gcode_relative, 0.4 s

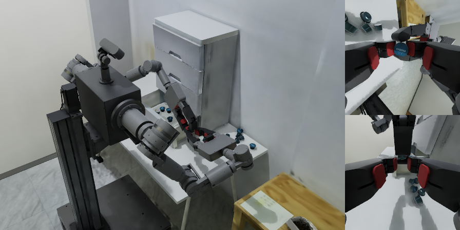R 421 -133 172, 8 97 -23, 100 -7 6, 48. L 423 -137 186, -2 -81 -59, -15 -58 80, 5. Camera -550 -1267 1316, 49 67 -56, 81 -59 0

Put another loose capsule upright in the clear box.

T1 G91 G1 X-0.2 Y-9.9 Z-1.6 A-0.4 B0.0 C-0.3 S106.0
T2 G91 G1 X0.7 Y12.0 Z6.3 A0.0 B0.0 C0.0 S0.0
